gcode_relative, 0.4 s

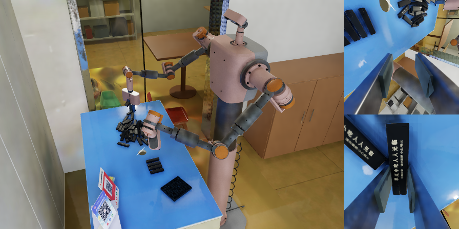R 525 -455 13, 1 1 -100, 54 -84 0, 18. L 508 142 218, -34 -64 -69, -14 -69 71, 29. Camera 825 1243 1141, -28 -78 -56, -94 34 0

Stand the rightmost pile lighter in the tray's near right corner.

T1 G91 G1 X1.3 Y-0.7 Z9.8 A0.0 B-0.1 C0.0 S0.0
T2 G91 G1 X0.0 Y0.0 Z0.0 A0.0 B0.0 C0.0 S29.7
